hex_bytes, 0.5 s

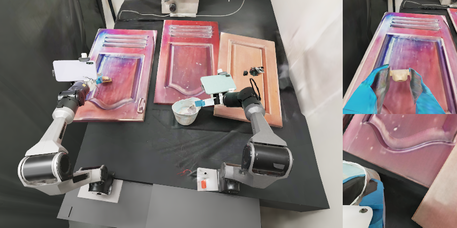R 125 791 489, -42 78 46, 90 28 35, 7. L -361 719 613, -5 54 84, 100 -1 6, 24. Camera 883, -1 88 48, 100 1 0

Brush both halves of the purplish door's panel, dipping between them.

800800800800800800F6778B7FA7518077EA7FEFFF
